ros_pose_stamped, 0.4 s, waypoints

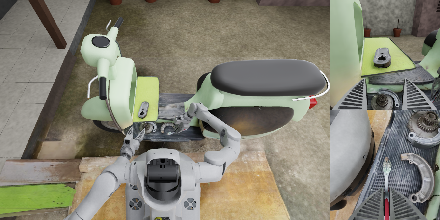R 464 -108 66, -12 38 -92, 95 30 0, 9. L 368 171 306, 91 -21 -36, -21 -98 2, 75. Camera -185 -4 1423, 54 -1 -84, -1 -100 1
right_pose: {position: {x: 0.4642, y: -0.1079, z: 0.0655}, orientation: {x: -0.579, y: -0.789, z: -0.121, w: 0.166}}
right_gripper: {position: 0.0095}
left_pose: {position: {x: 0.3676, y: 0.1709, z: 0.3058}, orientation: {x: 0.819, y: -0.083, z: 0.564, w: 0.069}}
left_gripper: {position: 0.0746}

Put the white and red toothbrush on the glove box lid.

right_pose: {position: {x: 0.5296, y: -0.0913, z: 0.2091}, orientation: {x: -0.679, y: -0.662, z: -0.290, w: 0.126}}
right_gripper: {position: 0.0000}
left_pose: {position: {x: 0.3676, y: 0.1711, z: 0.3056}, orientation: {x: 0.819, y: -0.083, z: 0.564, w: 0.069}}
left_gripper: {position: 0.0747}
